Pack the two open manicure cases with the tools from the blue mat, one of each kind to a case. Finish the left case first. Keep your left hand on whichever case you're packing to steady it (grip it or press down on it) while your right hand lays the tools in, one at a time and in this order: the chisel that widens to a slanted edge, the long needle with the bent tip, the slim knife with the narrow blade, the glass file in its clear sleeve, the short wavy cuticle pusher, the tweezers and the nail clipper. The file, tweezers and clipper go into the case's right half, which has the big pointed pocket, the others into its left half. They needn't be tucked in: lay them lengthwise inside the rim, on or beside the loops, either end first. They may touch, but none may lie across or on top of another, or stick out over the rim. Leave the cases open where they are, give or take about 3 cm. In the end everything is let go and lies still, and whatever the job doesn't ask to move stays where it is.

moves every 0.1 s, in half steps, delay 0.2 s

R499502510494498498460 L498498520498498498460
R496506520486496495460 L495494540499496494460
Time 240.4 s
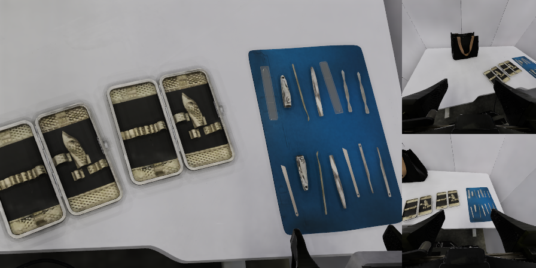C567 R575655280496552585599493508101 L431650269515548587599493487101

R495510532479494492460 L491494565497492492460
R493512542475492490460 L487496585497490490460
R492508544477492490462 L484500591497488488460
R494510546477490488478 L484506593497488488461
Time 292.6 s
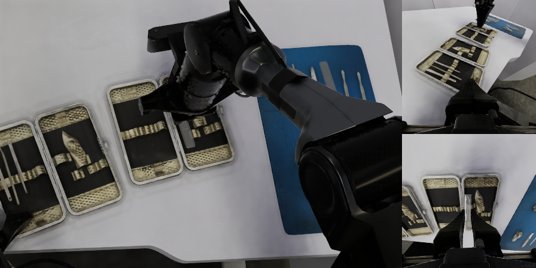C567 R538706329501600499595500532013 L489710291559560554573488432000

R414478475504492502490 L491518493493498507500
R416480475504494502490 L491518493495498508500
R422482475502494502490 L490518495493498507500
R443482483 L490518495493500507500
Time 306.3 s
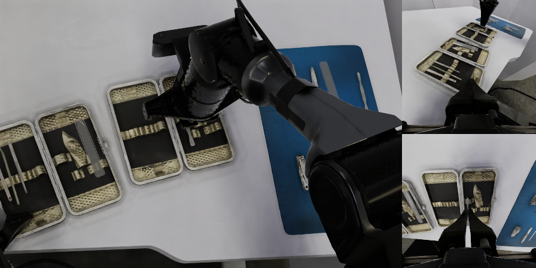C567 R539704327501600500595499530004 L489710291560560554573488432000

R410484472500496502496 L490518495493498507500
R412484471500494500496 L490518495493498507500
R414484471498494500496 L488518495493498507500
R412484471498494500496 L489518493493498507500
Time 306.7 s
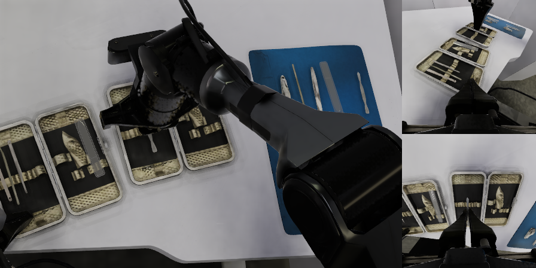C567 R525704323501600501594499534004 L489710291559560554573488432000

R412484471 L488518495493498507500
R412484471500496500496 L488518495493498507500
R412486469500494500496 L488518495493498507500
R414488471498494500496 L491518493495500508500
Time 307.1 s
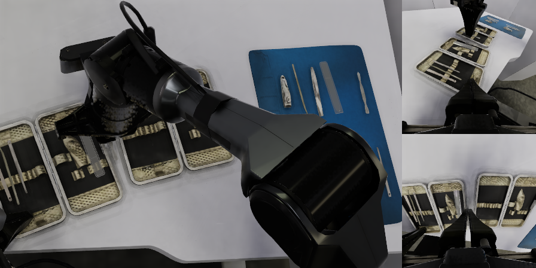C567 R511704319501600501593499537004 L489710291559560554573488432000

R422488471 L491518493493500507500
R444486477498496500496 L491518493493498507500
R454488480 L488518495495498508500
R457490482 L488518495495498508500
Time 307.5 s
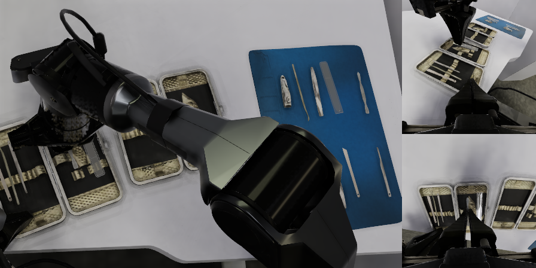C567 R499705315501600502592498540004 L489710291559560554573488432000

R459490483498498502496 L488518495493498507500
R463488483 L488518495493498507500
R469488485 L489518493495498508500
R475486486 L491518493493498507500
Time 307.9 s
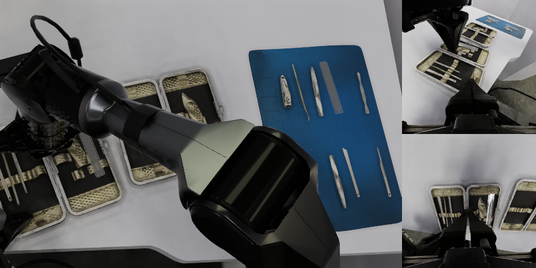C567 R493706314501600502591498541004 L489710291559560554573488432000

R477488488 L490518495493498507500
R479490488498498500496 L488518495493498507500
R477492488 L489518493495498508500
R479492486 L488518495493498507500
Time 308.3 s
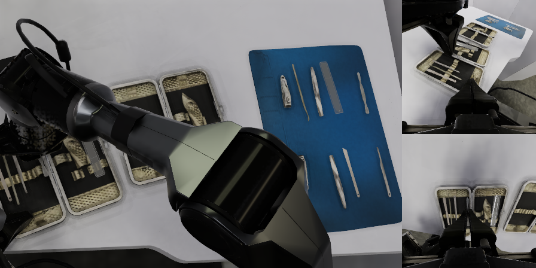C567 R490707313501600502591498541004 L489710291559560554573488432000

R483488489 L491518493493500507500
R489486491 L488518495493498507500
R491484493 L491518493493498507500
R493482493 L491518493495498508500
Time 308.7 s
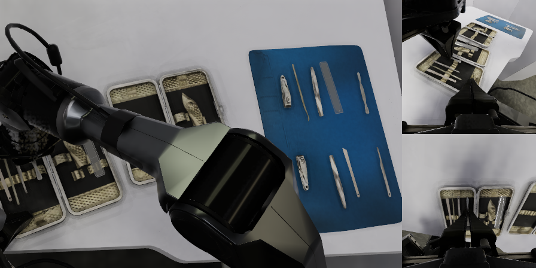C567 R488708312501600501591498542004 L489710291559560554573488432000

R493482493 L488518495495498508500
R493482493 L488518495493500507500
R492484495 L488518495493500507500
R494488496 L491518493493500507500
R496492498 L491518493495498508500
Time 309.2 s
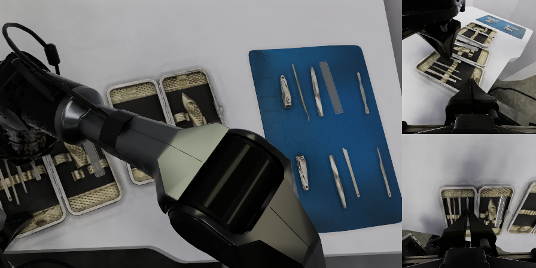C567 R487708312502600501591498542004 L489710291559560554573488432000

R498494498 L491518493495498508500
R498496500 L488518495493498507500
L488518495493498507500
L489518493493498507500
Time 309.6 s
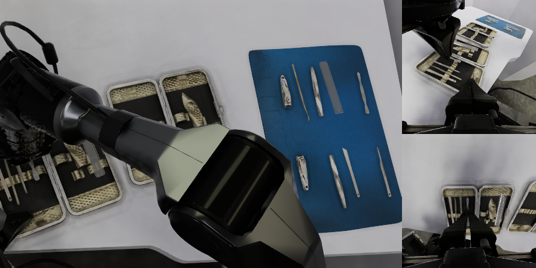C567 R487707311502600501590498543004 L489710291560560554573488432000

L489518493493498507500
R498510500500500502496 L488518495493498507500
R498522498500502504496 L488518495493498507500
R498524498 L489518493493498507500
R500526500 L489518493493498507500
R502520500 L488518495495498508500
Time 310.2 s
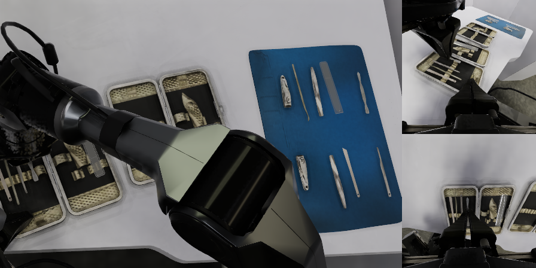C567 R487707311501600501591499542004 L489710291560560554573488432000

R504518500 L489518493493498507500
R506516499 L489518493493498507500
R504516500 L488518495493498507500
R504516500498500500514 L488518495493498507500
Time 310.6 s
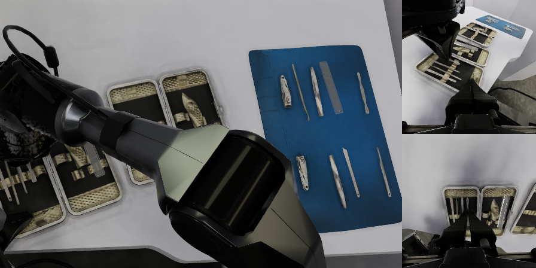C567 R486708311499600501591500542004 L489710291560560554573488432000

R504514500498500500507 L488518495495498508500
R504510500 L489518493493500507500
R502504500 L489518493493498507500
R502492502 L489518493493498507500
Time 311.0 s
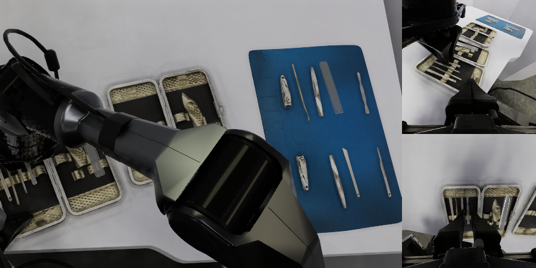C567 R486710310499600500591500542012 L489710291560560554573488432000

R502482502 L489518493493498507500
R508472501 L488518495495498508500
R512460503 L488518495493498507500
R538452503502502500508 L489518493493498507500
R562452501500502498508 L488518495495498508500
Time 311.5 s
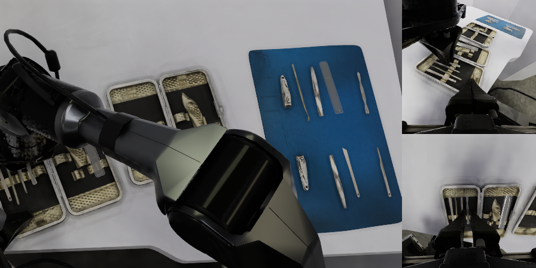C567 R487709310499600500591501542011 L489710291560560554573488432000

R582468501500504498505 L488518495495498508500
R590480504 L489518493493498507500
R590488504500504500500 L489516493493498507500
R586492507 L488518495493498507500
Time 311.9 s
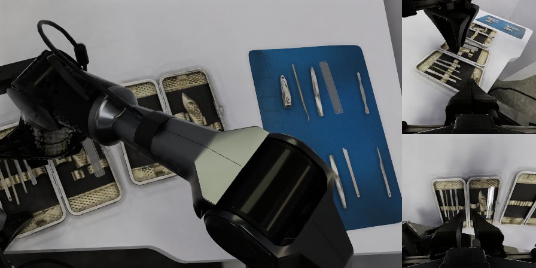C567 R497703310500600500592500539019 L489710291560560554573488432000

R584492507502504502500 L489518493495498508500
R584492507 L489518493493498507500
R584494507504504500500 L489518493493500507500
R584494507 L489518493493498507500
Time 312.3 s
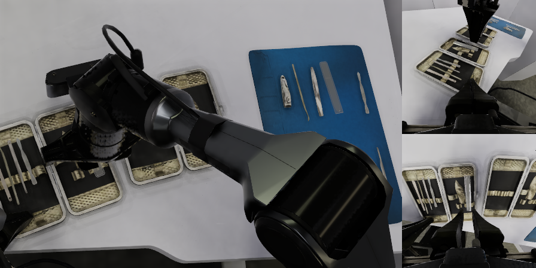C567 R512703310501600499593500537019 L489710291559560554573488432000

R584494507504504502500 L489518493493498507500
R586494507 L488518495495498508500
R588494507502502500500 L489518493493498507500
R586496507 L489518493493498507500
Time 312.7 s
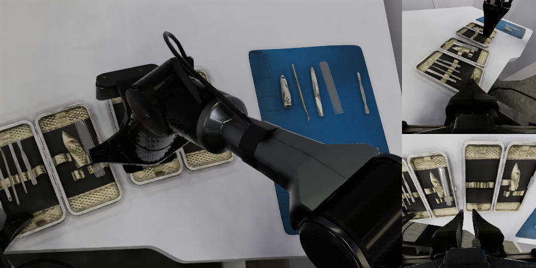C567 R526702310500600499594500533019 L489710291559560554573488432000

R588496507502502500500 L488518495495498508500
R588494507 L488518495495498508500
R586494505504502500500 L489518493493498507500
R586494505504502500500 L489516493493500507500
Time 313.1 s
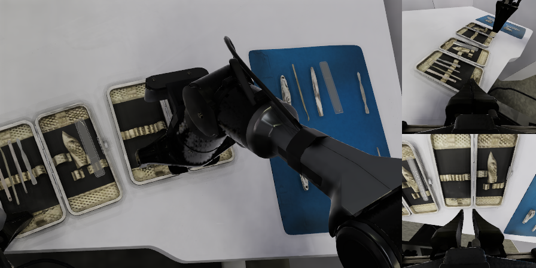C567 R540702311500600499595500531019 L489710291559560554573488432000

R588496505504502500500 L488518495493498507500
R588496505502502498500 L489518493493498507500
R588496505502502498500 L489518493493498507500
R588496505 L489518493495498508500
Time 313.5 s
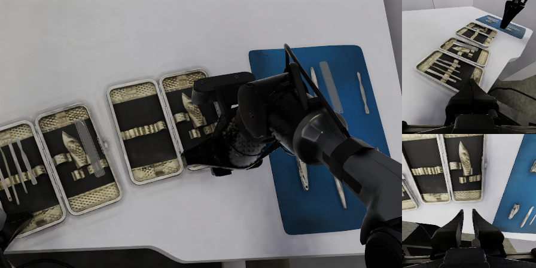C567 R555702311500600499596500528019 L489710291559560554573488432000

R590496504502502498500 L488518495493498507500
R590496504 L488518495493500507500
R590494504502502498500 L489518493493498507500
R588494503 L491518493493500507500
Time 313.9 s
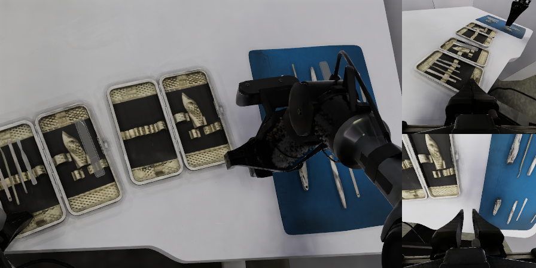C567 R569702311500600499597500525019 L489710291559560554573488432000

R588496503504500500500 L489518493493498507500
R588498505504500498500 L489518493495498508500
R582500509504502498500 L491518493495498508500
R559500511 L489518493493500507500
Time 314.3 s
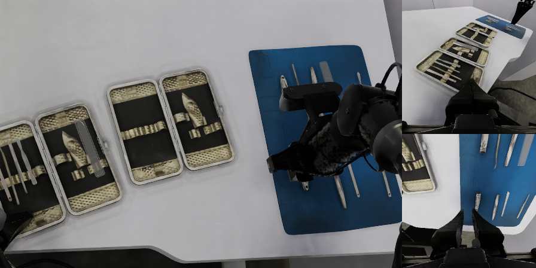C567 R584702311500600499597500523019 L489710291559560554573488432000

R549502510 L488518495493500507500
R543504510 L489518493493498507500
R539504509 L491518493495498508500
R533504509502500500500 L489518493495498508500
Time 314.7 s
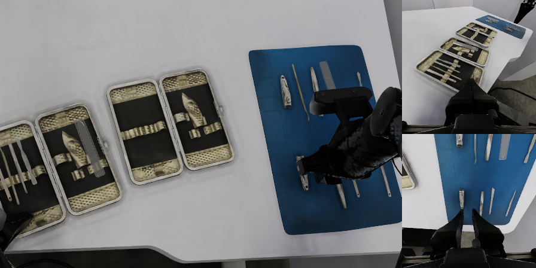C567 R594703311500600499598500522019 L489710291559560554573488432000

R529502510 L489518493493500507500
R523500510 L488518495493498507500
R519502510 L488518495493498507500
R517504509 L489518493495498508500
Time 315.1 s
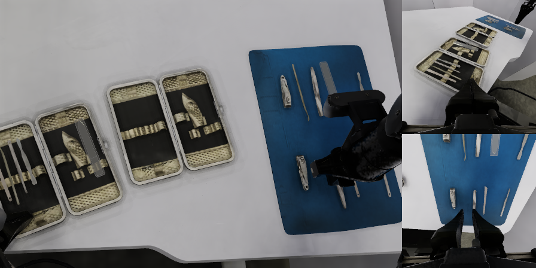C567 R599704311500600499598500521019 L489710291559560554573488432000

R517508509502502498500 L489518493493500507500
R517508509 L489518493493500507500
R513504509 L489518493495498508500
R509500509 L491518493495498508500
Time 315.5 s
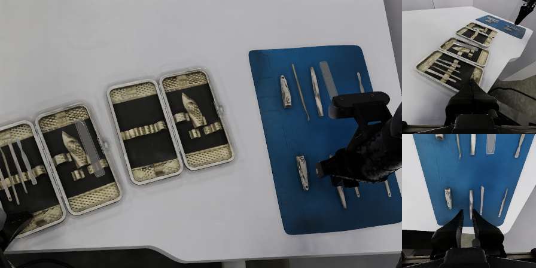C567 R601706311500600499598500521019 L489710291559560554573488432000

R507496509 L488518495493498507500
R507496507 L489518493493500507500
R507496507 L489518493493498507500
R505496506 L491518493495498508500
R503498506 L489518493495498508500
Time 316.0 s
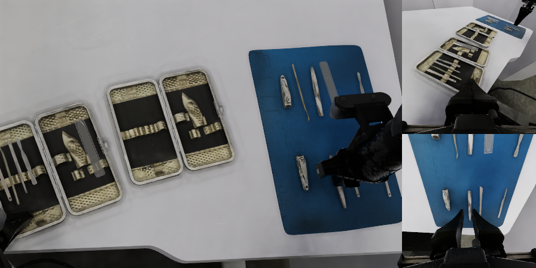C567 R601706311500600499598500520019 L489710291559560554573488432000

R502498504 L489518493493500507500
L488516495493500507500
L489518493493498507500
L491518493493500507500
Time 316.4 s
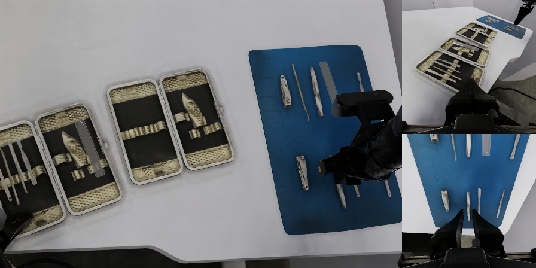C567 R602706312500600500598500520019 L489710291559560554573488432000

L489518493493498507500
L489518493493500507500
R502518496 L489518493493498507500
R504534494500496500500 L491518493493500507500
R504544494 L491518493495500508500
R501546492 L489518493495500508500
R499530492 L489518493493498507500
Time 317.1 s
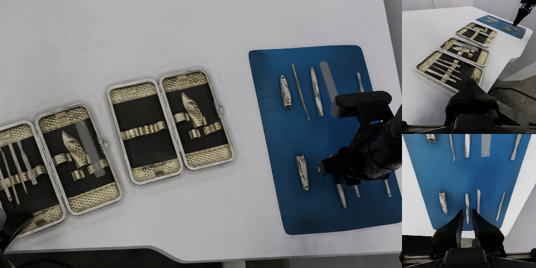C567 R603709313501600501598499521019 L489710291559560554573488432000

R499516492 L489518493493498507500
R499508492 L489518493493498507500
R499508492 L489518493493500507500
R499508492 L488518495495500508500
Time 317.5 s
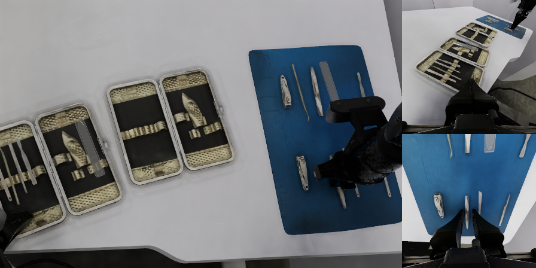C567 R603712313501600501598499522019 L489710291559560554573488432000

R497508492 L489518493493498507500
R499508492 L489518493493498507500
R499508492 L489518493493498507500
R499508492500500502481 L489518493493498507500
R497508492500500502481 L489518493493500507500
R501508494500500500493 L489518493493500507500
R501508494498502500494 L489518493493498507500
R501496494498502500494 L489518493495498508500
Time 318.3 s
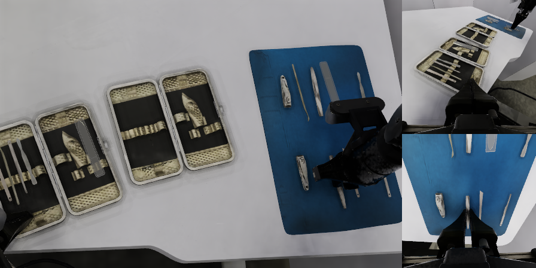C567 R602712312500600502598500522006 L489710291559560554573488432000

R501482494498502500494 L489518493493498507500
R493468493 L489516493493500507500
R486454495 L489518493493500507500
R458450496498498500494 L489518493493498507500
R434452500500496500494 L489518493493498507500
R421456503500494500494 L489518493493498507500
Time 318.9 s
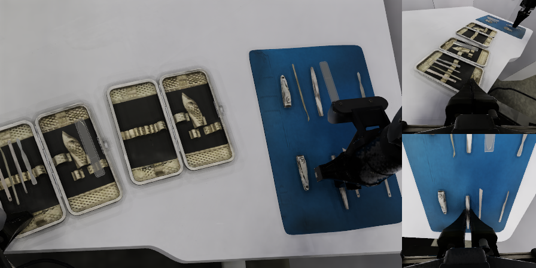C567 R601709312500600501598500521006 L489710291559560554573488432000

R414470499 L489518493493498507500
R410482494498496502494 L489518493493500507500
R410488494 L489518493493500507500
R410490494498496502494 L489518493495498508500
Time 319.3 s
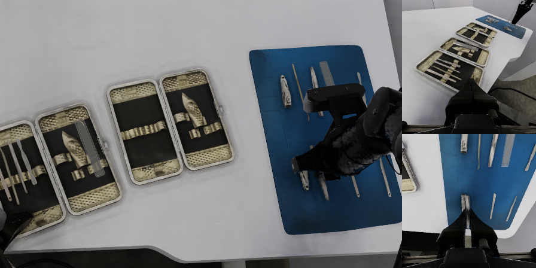C567 R590704313500600502597499525006 L489710291559560554573488432000

R410490496 L489518493495498508500
R412490497498496500494 L488518495493498507500
R412490495 L489518493493500507500
R410490494498496500494 L489518493493498507500
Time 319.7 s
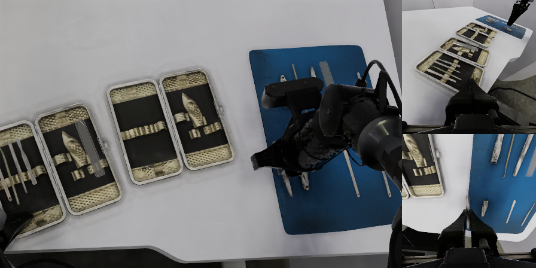C567 R575704313499600502596500528006 L489710291559560554573488432000

R412490497 L489518493493500507500
R412490501498496500494 L488518495495498508500
R409490502 L489518493493500507500
R411490503500496500494 L489518493493498507500
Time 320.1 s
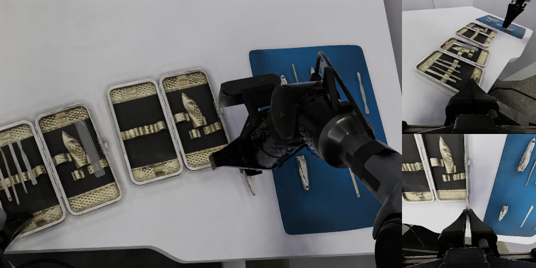C567 R561704313499600501595500531006 L489710291559560554573488432000

R412490501 L489518493493500507500
R412488501498496500494 L489518493495498508500
R412488499 L491518493493500507500
R412488499498496500494 L489518493493498507500
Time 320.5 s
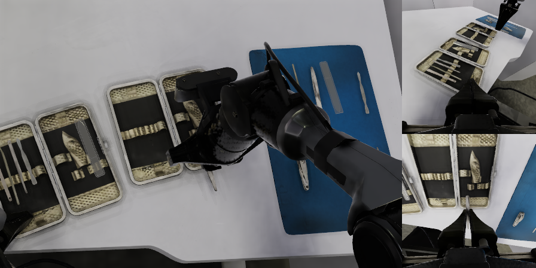C567 R546704313499600502594501534006 L489710291559560554573488432000

R410490498498496500494 L489518493493498507500
R412488499 L489518493493498507500
R410488498500496500494 L489518493493500507500
R410490496 L489518493493500507500
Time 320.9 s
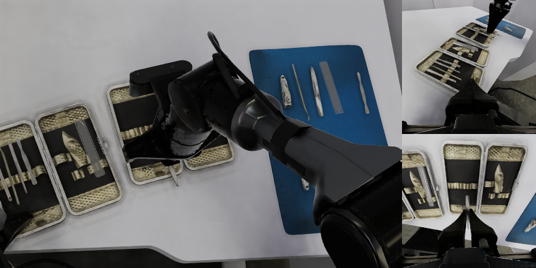C567 R532704314499600501593501537006 L489710291559560554573488432000

R412492497498496498494 L489518493493498507500
R420494495 L489518493495498508500
R432494496498496498494 L489518493493498507500
R444494495 L489518493493500507500
